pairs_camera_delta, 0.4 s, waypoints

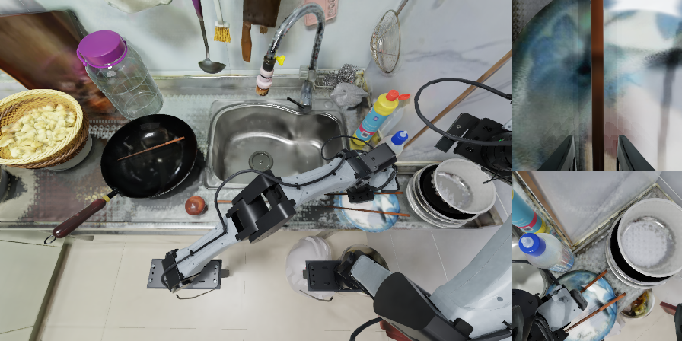R 412 -34 419, 36 -6 93, 79 55 -27, 98. L 336 71 704, 49 36 79, 2 90 -43, 28. Camera 709, -2 -42 -91

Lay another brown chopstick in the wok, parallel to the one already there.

R: position x=+0 y=+0 z=+0 rotation rx=+0.0 ry=+0.0 rz=-0.1 grip=+1 | L: position x=-1 y=-5 z=-11 rotation rx=+0.2 ry=+0.4 rz=+0.0 grip=-28
